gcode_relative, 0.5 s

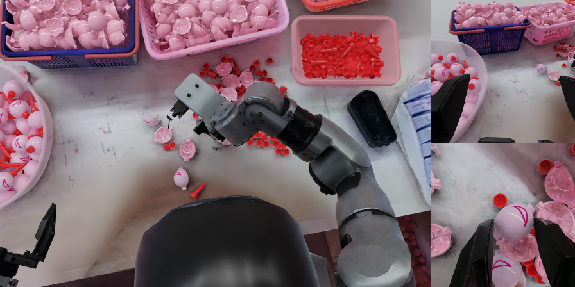R 282 -1 26, 32 23 -92, 63 -78 2, 32. L 155 280 189, 89 -35 -28, -36 -93 2, 82. Camera 114 10 725, 16 -2 -99, -15 -99 0

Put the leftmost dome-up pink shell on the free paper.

T1 G91 G1 X0.0 Y0.4 Z6.7 A0.0 B-0.2 C0.0 S22.7
